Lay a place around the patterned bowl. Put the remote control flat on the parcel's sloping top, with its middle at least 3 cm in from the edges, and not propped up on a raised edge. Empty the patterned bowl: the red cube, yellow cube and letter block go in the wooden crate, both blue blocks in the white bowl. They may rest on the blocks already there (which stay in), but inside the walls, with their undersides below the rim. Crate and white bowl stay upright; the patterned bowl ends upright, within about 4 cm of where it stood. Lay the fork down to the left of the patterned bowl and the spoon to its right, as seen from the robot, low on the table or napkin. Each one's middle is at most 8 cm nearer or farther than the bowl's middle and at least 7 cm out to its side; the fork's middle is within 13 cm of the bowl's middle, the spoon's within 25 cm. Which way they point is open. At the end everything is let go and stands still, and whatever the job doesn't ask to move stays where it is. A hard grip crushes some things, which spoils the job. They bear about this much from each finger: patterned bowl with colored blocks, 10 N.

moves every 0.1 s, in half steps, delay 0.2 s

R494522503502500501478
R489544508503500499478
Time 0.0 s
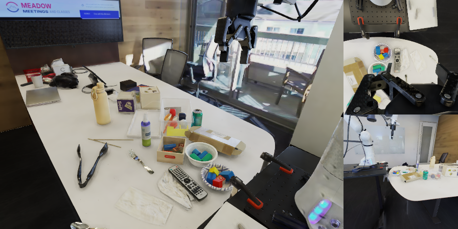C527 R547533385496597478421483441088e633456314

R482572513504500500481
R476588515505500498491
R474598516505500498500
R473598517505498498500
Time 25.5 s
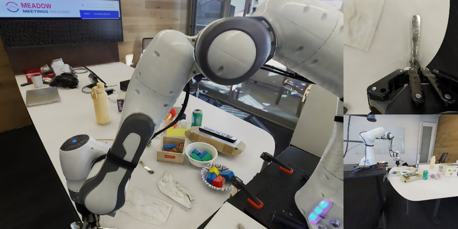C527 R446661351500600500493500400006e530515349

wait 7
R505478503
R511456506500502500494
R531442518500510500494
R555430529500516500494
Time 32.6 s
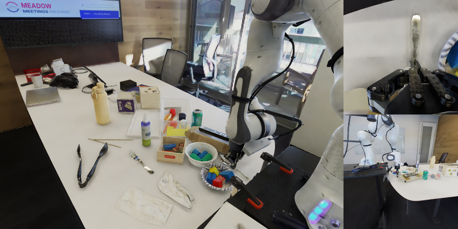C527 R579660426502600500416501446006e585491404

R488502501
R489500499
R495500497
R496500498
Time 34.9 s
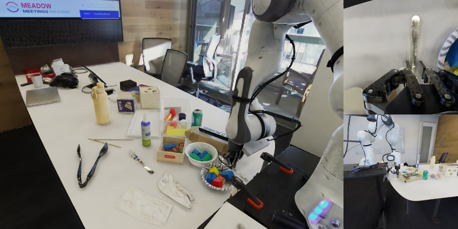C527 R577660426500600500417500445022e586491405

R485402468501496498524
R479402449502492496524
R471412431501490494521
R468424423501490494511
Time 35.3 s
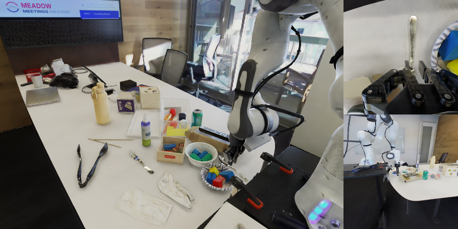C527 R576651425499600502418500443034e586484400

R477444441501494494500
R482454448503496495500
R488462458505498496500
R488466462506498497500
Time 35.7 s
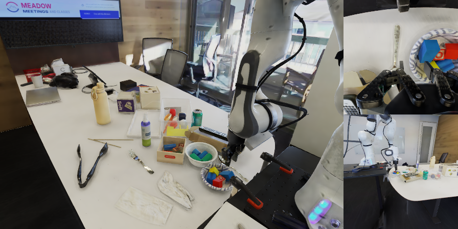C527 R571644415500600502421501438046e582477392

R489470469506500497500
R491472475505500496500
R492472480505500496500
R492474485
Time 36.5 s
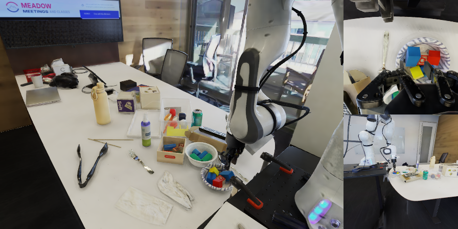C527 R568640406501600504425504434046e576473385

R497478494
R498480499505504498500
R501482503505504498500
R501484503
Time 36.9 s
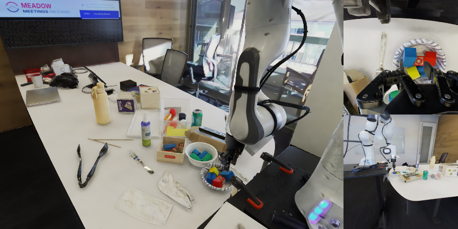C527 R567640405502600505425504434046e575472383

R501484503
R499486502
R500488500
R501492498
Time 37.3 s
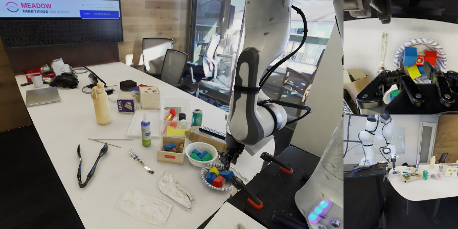C527 R567639405502600506424506435046e574472382

hold
hold
hold
R500504500
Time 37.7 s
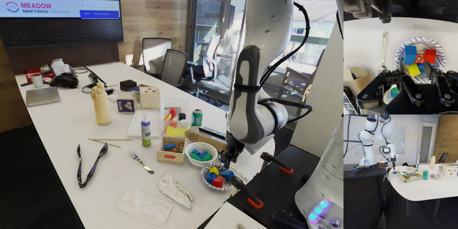C527 R567637405502600508424506435046e574470380

R500504500
R500504500
hold
R499504502
R498502504
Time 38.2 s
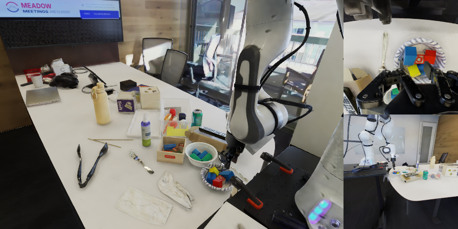C527 R567637404502600507424506435046e574470380

R498502504
R498502504
hold
hold
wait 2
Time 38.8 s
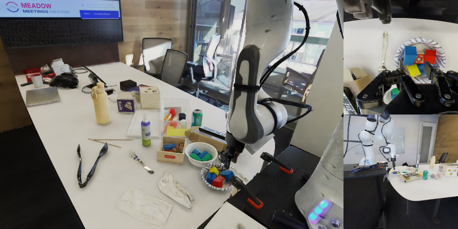C527 R567637405502600507424506435046e574471380

hold
R499522502499502497500
R501542503501506494500
R500558504501506494500
R500564504501504494500
R500562504
R499548506
R497540505
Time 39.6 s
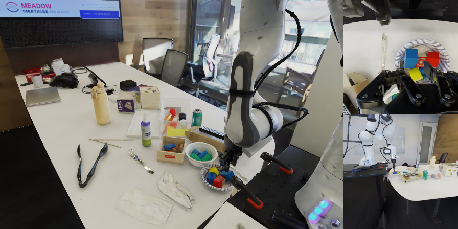C527 R567642405505600505423507437046e571475383

R497534505
R495530504
R496530503
R496530503
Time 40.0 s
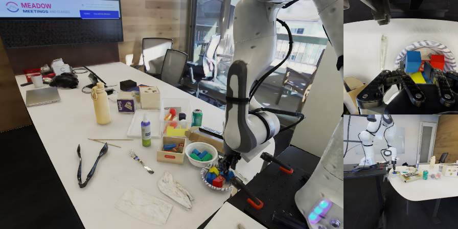C527 R568647405507600505423508437046e568480386

R496530503
R495524502
R495518502
R494512499
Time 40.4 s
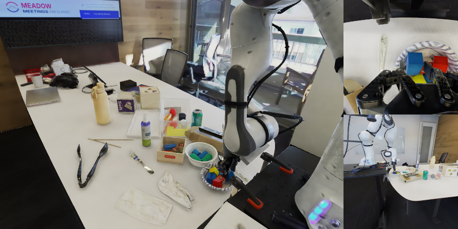C527 R568650406507600505423509437046e566483388

R494508499
R494506499
R494506499
R495506497
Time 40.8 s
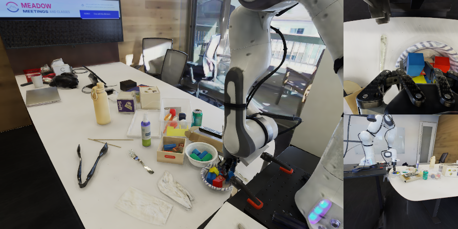C527 R568651406507600506423509437046e565484388

R497506496
R499504497
R500502500500500500460
R501500503500500500460
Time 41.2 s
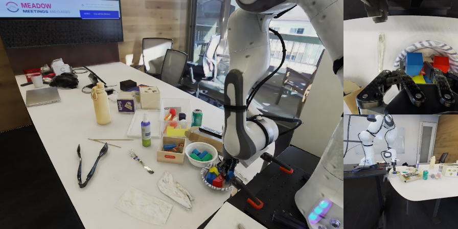C527 R567652406506600507423509437046e565486389

R499498502500500500460
R499498502500500500467
R499498502500500500470
R499498502500500500470
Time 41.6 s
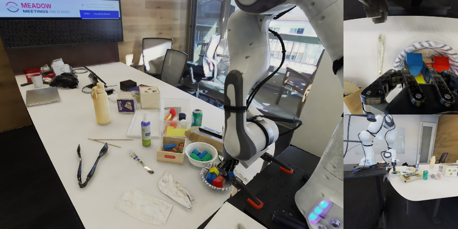C527 R567652406506600507423509437030e565486389

R500498500500500500470
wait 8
R500476500
R498452499
R495426502
R491404500
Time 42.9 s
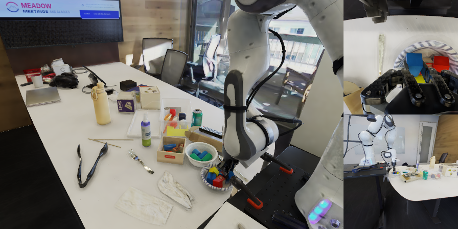C527 R567652406506600507422509438030e565485388

R481396506500498500490
R472396515502496501490
R460412524504496505490
R453432534506496505490
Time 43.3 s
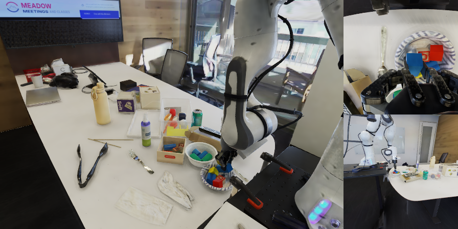C527 R564642409504600509421509439029e569476383

R448454543508496506490
R445472550508496506490
R439488556508496506490
R436500559508496506490
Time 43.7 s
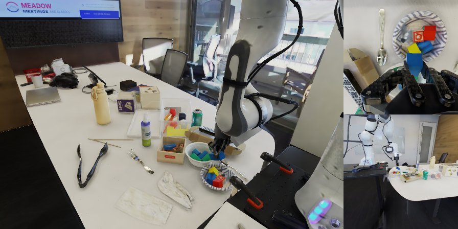C527 R555633416499599514421507439029e572469376

R433514560507496508490
R435528556507498508490
R454532541504498505490
R465546536505500503490
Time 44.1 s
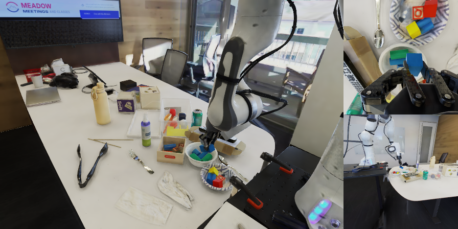C527 R546630425494598519421507439029e572470376

R471554530
R474556525504500502490
R478552520
R484548514
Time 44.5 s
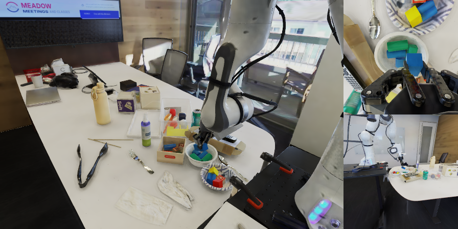C527 R540634430492597521421506439029e569474380

R490544511
R492538507
R493536505
R494534503
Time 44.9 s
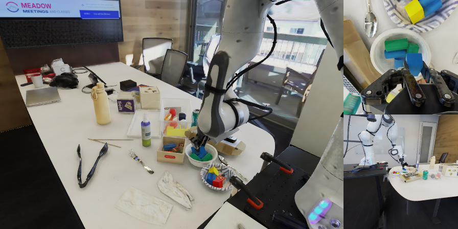C527 R539639432491597521421507439029e566479384

R494534503
R494532503
R496528503
R496522503
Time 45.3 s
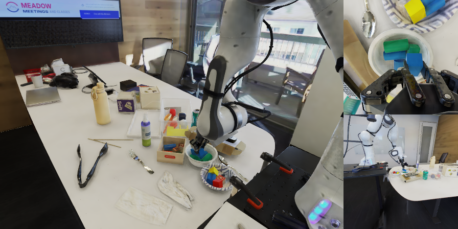C527 R538642432491597521421507439029e565482385

R496516500
R496512500
R496512500
R496512498
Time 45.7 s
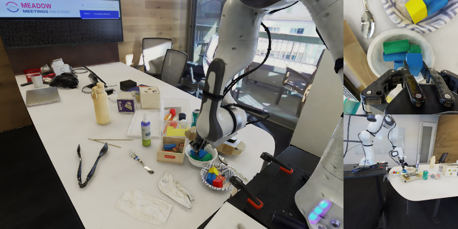C527 R538644433492597522421507439029e564484386

R496512498
R498508499
R498506499501498503514
R498502499499498502512
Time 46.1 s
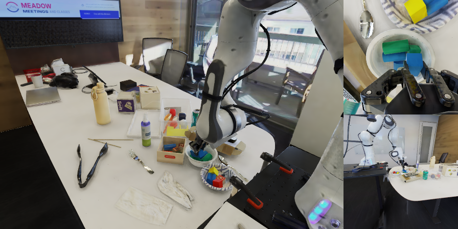C527 R538645433491597522421507439029e564484387

R501502498500498500512
R502500501500500500505
hold
hold
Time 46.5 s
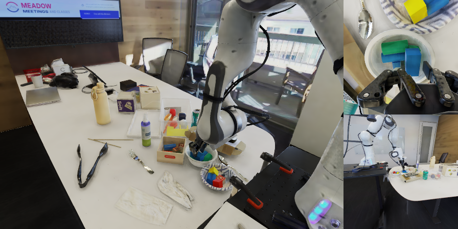C527 R538645433491597522421506439042e564485388

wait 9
R502478496
R503460495
R511452483498490499505
R523448469495480497505
R544456451489468494500
R559468438489460492500
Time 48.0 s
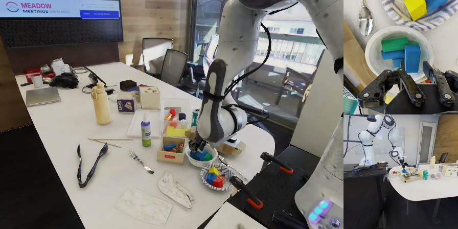C527 R537643433489597522422506438044e565483387

R568478434485456490500
R567484431485454490500
R549486449489464492500
R544486455490466493500
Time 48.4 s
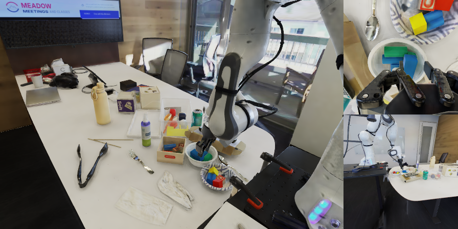C527 R543640426488598516434505425046e571479388

R537486459490468493500
R535488459490468493500
R531488467492474494500
R531486471494476495500
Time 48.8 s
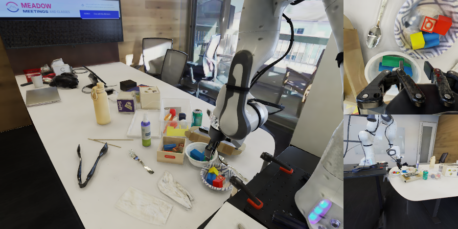C527 R549641420489599511446503416046e576477390

R526486475494480495500
R524486476494480495500
R523486478495482493500
R525486479495482493500
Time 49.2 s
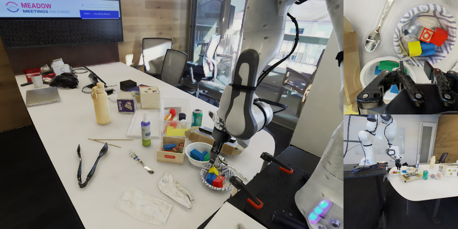C527 R552641417489599507454501411046e579477390

R525488479497482494500
R522486484496484495500
R519486490497488496500
R518486496497492496500
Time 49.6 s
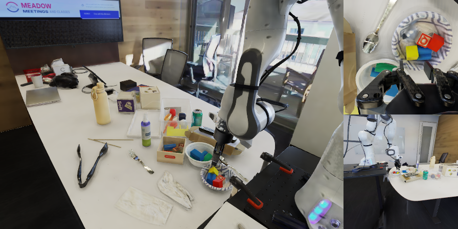C527 R554641414490599505460501408046e580476390

R515486497498494495500
R512486495498494495500
R512486495498494495500
R509486496499496497500
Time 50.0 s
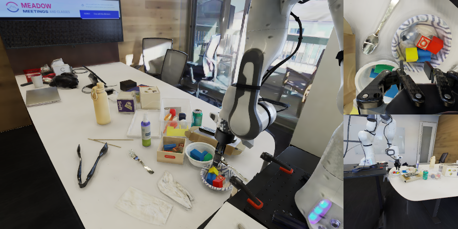C527 R555641414490599504462500408046e581476391

R506488497
R505492498
hold
hold
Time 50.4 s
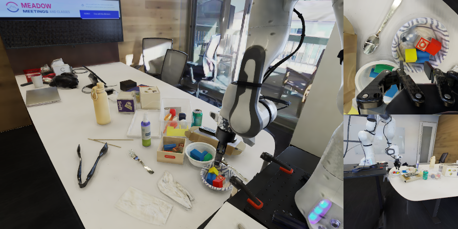C527 R556639413491600504464500407046e581474389

R501504503
R499506502
R499504502
R497504501
R497504501
R497504501
R497504501
R497504501
R497504501
R497504501
R497504501
R497504501
R499504502
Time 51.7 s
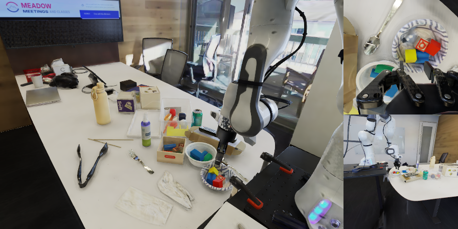C527 R556639413491600504464500407046e582473389

R499504502
R498504504
R498502504
hold
hold
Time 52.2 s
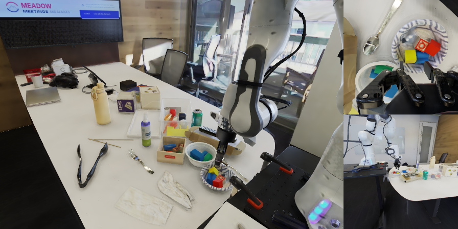C527 R556639413492600503463500407046e582474389

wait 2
R494518499499498493500
R487536500498498487500
R488536498498498487500
R489544499498498487500
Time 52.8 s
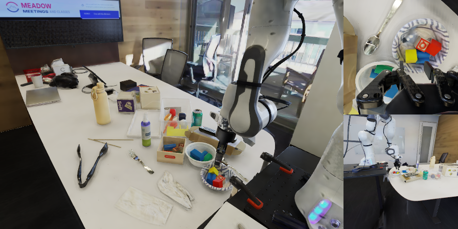C527 R556640413492600503463500407046e581475389

R497546501498498490500
R503544504498500490500
R506536505499502493500
R506530505499502493500
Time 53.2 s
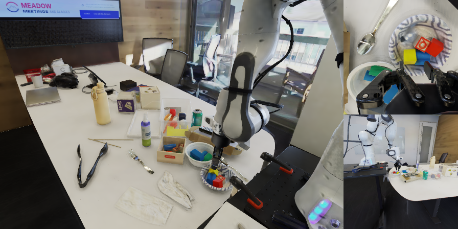C527 R554646412495600502465500406046e575479390

R503526506
R503522506
R502522505
R503522504
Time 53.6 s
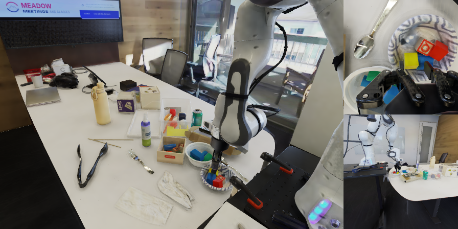C527 R554650413497600501465500406046e573483392

R503522504
R503516504
R502510505
R502504505
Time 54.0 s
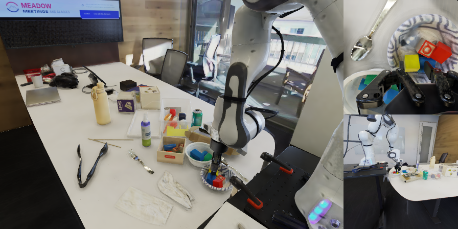C527 R554653413498600500465500406046e571485394

R502500505
R502500505
R503500504
hold
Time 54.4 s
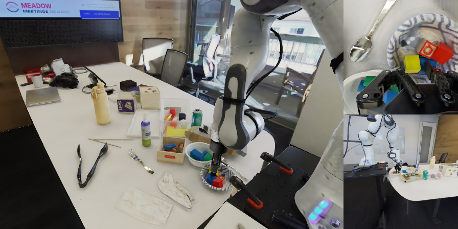C527 R554654413498600500465500406046e571486394

hold
hold
R500500500500502500460
R500500500500502500460
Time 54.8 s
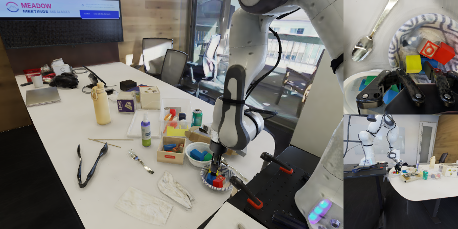C527 R554654413499600502465501406046e569487393

R502500501500500500460
R504500497500500500467
R502500496500500500471
R502500496500500500471
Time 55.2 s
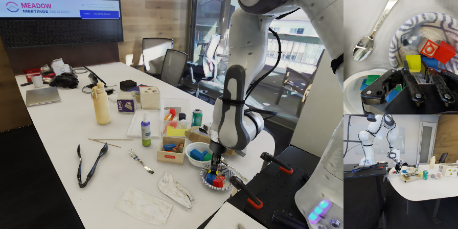C527 R554654414499600502464502407029e569487393

R502500496500500500471
R502500496
R502500496
R502500496
R502500496
R502500496
R502500496
hold
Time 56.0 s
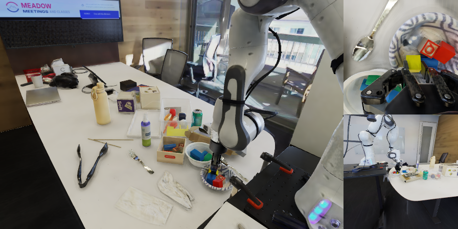C527 R554654414498600503464502407029e569486393

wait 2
R501480498
R501458498
R498430499
R494404503
R486388510
R477378518
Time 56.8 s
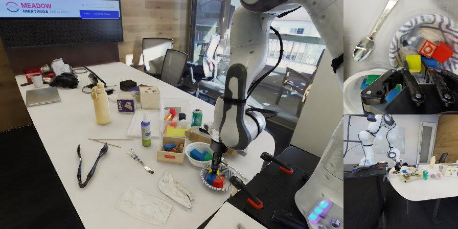C527 R554652413498600503464502407029e570484391

R466384525
R459392531
R452408540496500500490
R446424548
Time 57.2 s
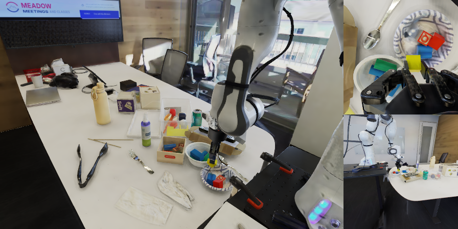C527 R551639416499600503464503407029e575474385

R438442562
R433456569
R427468570
R425476569
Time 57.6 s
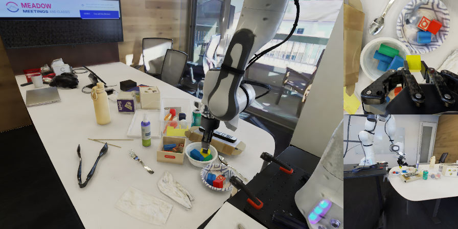C527 R542630421499600502464502407029e579468380

R423486570
R422494572496500498490
R418500570
R416502571
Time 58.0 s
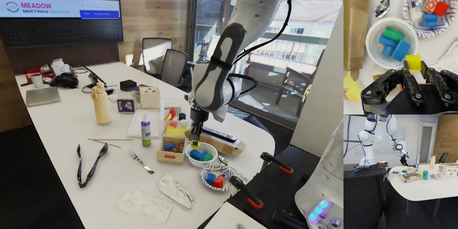C527 R532627429498600502465502407029e578469381

R414504570
R415504568
R436502554
R443502549496500498490
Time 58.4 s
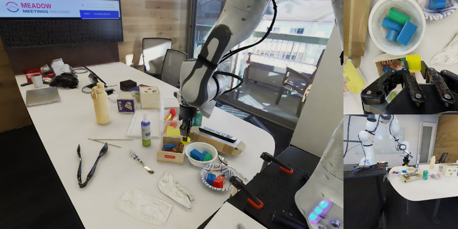C527 R522627437499600502465501406029e574474384

R451500547
R454498546
R458496541
R463494537
